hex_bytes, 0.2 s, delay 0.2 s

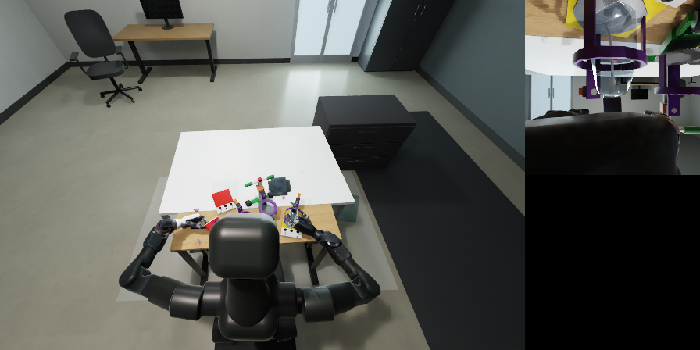R 180 1001 538, -21 34 91, -97 0 -23, 64, tips -55 80 168, -60 161 179, -50 91 113, -69 94 108, -86 95 101. L -301 1044 488, 82 37 -43, 32 31 89, 5, tips -4 123 149, -3 155 158, 16 107 102, 27 112 103, 43 113 105. Camera 1141, 0 78 63, 100 0 0

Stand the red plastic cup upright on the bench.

80080080080080080040580080080080080080080080080080080080080080080078E8008097AF908894FA1800800800800800800800800800800800800800800800
